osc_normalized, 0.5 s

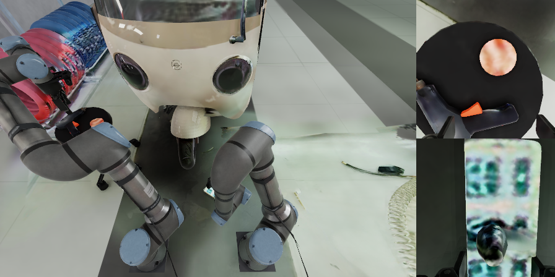R 304 -114 16, 0 -1 -100, 84 -55 0, 68. L 565 655 555, -1 -1 -100, -86 -52 1, 88. Camera -76 -34 1124, 62 0 -79, -1 -100 -1

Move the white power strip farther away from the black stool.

[0.005, -0.016, 0.210, 0.004, 0.000, 0.000, 0.38, 0.000, 0.000, 0.000, 0.000, 0.000, 0.000, -1.00]
